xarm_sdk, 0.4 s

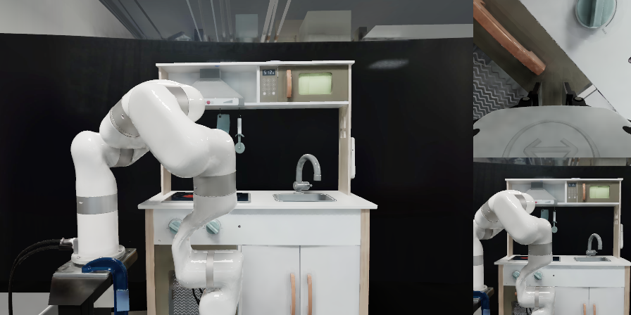R 321 129 97, 1 100 -6, 68 3 73, 28. Camera 374 -762 450, -2 100 -4, 100 2 -1
arm.set_servo_cartesian([320.5, 128.8, 97.1, 94.6, -42.8, 176.1])
arm.set_gripper_position(271)

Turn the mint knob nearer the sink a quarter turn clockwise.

arm.set_servo_cartesian([313.9, 109.4, 108.6, 91.7, -43.0, 178.2])
arm.set_gripper_position(264)
